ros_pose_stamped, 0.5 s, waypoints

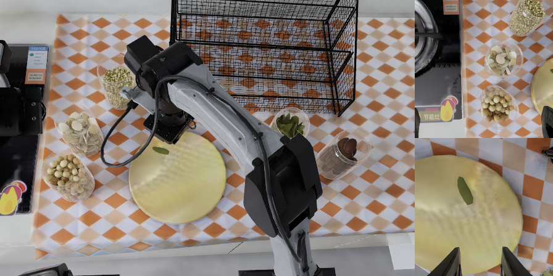R 312 12 122, -1 -1 -100, 81 -59 -1, 34. L 275 270 299, 44 -2 -90, -1 -100 2, 97. Camera -2 6 878, 37 -8 -93, -3 -100 7
right_pose: {position: {x: 0.3122, y: 0.0121, z: 0.1224}, orientation: {x: 0.891, y: 0.455, z: -0.007, w: 0.000}}
right_gripper: {position: 0.0337}
left_pose: {position: {x: 0.2754, y: 0.2696, z: 0.2989}, orientation: {x: 0.974, y: 0.000, z: 0.227, w: 0.013}}
left_gripper: {position: 0.0973}

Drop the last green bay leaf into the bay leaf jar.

right_pose: {position: {x: 0.3113, y: 0.0416, z: 0.0688}, orientation: {x: 0.843, y: 0.538, z: -0.011, w: 0.002}}
right_gripper: {position: 0.0340}
left_pose: {position: {x: 0.2754, y: 0.2696, z: 0.2990}, orientation: {x: 0.974, y: 0.000, z: 0.227, w: 0.012}}
left_gripper: {position: 0.0982}
